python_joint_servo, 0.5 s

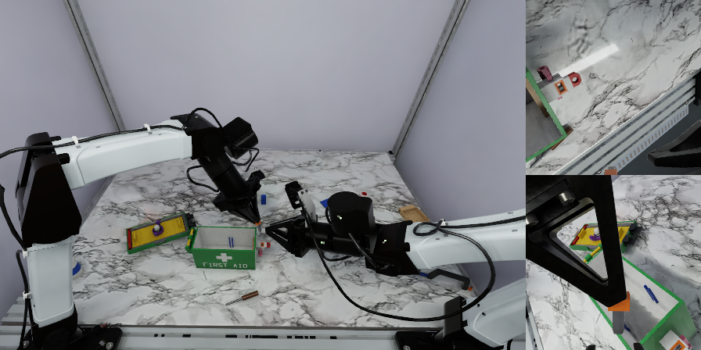R joints 62 80 35 25 -4 29, 189 -27 174, 40 86 -33, 72 -51 -47, 19. L joints -49 113 104 -65 30 -36, 217 14 178, -21 -50 -84, -24 -80 54, 6. Camera -175 -1 643, 76 0 -65, 1 -100 1
right.servo_j([1.087, 1.391, 0.613, 0.436, -0.062, 0.507])
right.gripper.move(0.019)
left.servo_j([-0.862, 1.968, 1.821, -1.142, 0.520, -0.633])
left.gripper.move(0.006)

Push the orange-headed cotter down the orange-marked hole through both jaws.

right.servo_j([0.980, 1.157, 0.596, 0.149, -0.060, 0.435])
right.gripper.move(0.020)
left.servo_j([-0.916, 1.949, 1.848, -1.146, 0.377, -0.713])
left.gripper.move(0.000)
